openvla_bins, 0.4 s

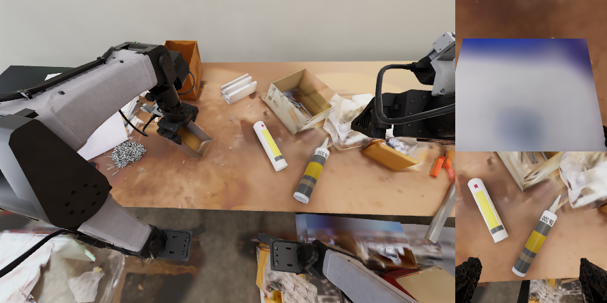R 298 -49 287, 5 -1 100, 99 10 -5, 88. L -147 -66 503, 3 45 89, 42 -82 40, 83. Camera 551, -3 -43 -90

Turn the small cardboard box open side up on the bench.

134 142 168 100 127 154 217 129 129 133 110 157 112 218
